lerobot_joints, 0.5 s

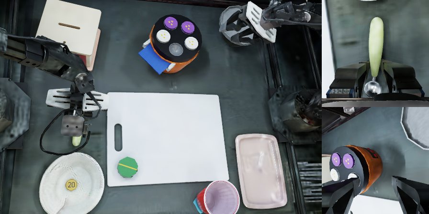R joints -41 -21 40 13 39 56, 202 -180 166, 25 49 -84, -18 -83 -53, 52. L joints 9 -5 52 -19 47 117, -10 236 19, -25 1 -97, 9 100 -1, 16. Camera -249 213 854, 30 -24 -92, -7 -97 23
{"right_j1.pos": -41.2, "right_j2.pos": -21.1, "right_j3.pos": 39.5, "right_j4.pos": 13.1, "right_j5.pos": 38.7, "right_j6.pos": 55.9, "right_grip.pos": 77, "left_j1.pos": 9.2, "left_j2.pos": -4.8, "left_j3.pos": 52.2, "left_j4.pos": -18.6, "left_j5.pos": 46.8, "left_j6.pos": 116.9, "left_grip.pos": 24}

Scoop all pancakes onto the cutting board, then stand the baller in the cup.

{"right_j1.pos": -10.4, "right_j2.pos": -35.4, "right_j3.pos": 62.3, "right_j4.pos": 25.3, "right_j5.pos": -1.9, "right_j6.pos": 60.8, "right_grip.pos": 78, "left_j1.pos": 18.4, "left_j2.pos": 7.9, "left_j3.pos": 25.7, "left_j4.pos": -32.6, "left_j5.pos": 81.3, "left_j6.pos": 102.8, "left_grip.pos": 0}
